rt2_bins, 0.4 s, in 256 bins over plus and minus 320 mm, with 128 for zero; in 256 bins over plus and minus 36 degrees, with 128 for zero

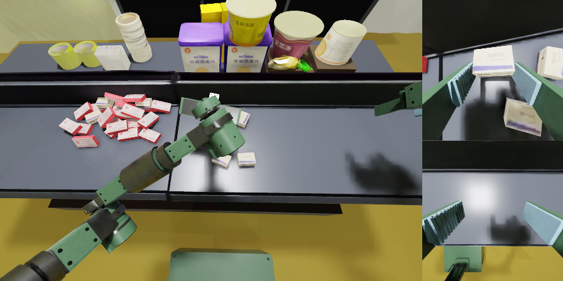R 624 -408 191, 37 0 -93, -1 -100 0, 86. L 712 45 58, 57 -2 -82, -16 -98 -9, 55. Base. Head 14 41. Camera 365 33 520, 46 3 -89, 2 -100 -2

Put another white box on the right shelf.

0 128 128 128 128 128 128 0 124 117 129 132 121 122 109 128 128 128 128 128
